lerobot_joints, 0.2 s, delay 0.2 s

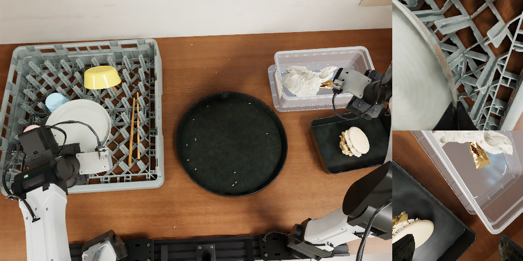R joints -28 101 91 -57 -4 -86, 373 -436 189, 39 -13 -91, 77 -49 40, 67. L joints 22 63 47 -48 4 103, 246 334 143, 43 9 -90, -89 -11 -44, 3. Camera 24 18 881, 37 0 -93, -5 -100 -1
{"right_j1.pos": -28.4, "right_j2.pos": 100.6, "right_j3.pos": 90.6, "right_j4.pos": -56.7, "right_j5.pos": -3.8, "right_j6.pos": -86.2, "right_grip.pos": 72, "left_j1.pos": 21.9, "left_j2.pos": 63.3, "left_j3.pos": 47.3, "left_j4.pos": -48.4, "left_j5.pos": 3.9, "left_j6.pos": 103.0, "left_grip.pos": 3}

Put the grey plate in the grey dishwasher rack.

{"right_j1.pos": -28.4, "right_j2.pos": 100.6, "right_j3.pos": 90.6, "right_j4.pos": -56.7, "right_j5.pos": -3.8, "right_j6.pos": -86.2, "right_grip.pos": 73, "left_j1.pos": 22.9, "left_j2.pos": 63.7, "left_j3.pos": 44.5, "left_j4.pos": -47.5, "left_j5.pos": 5.7, "left_j6.pos": 103.9, "left_grip.pos": 0}
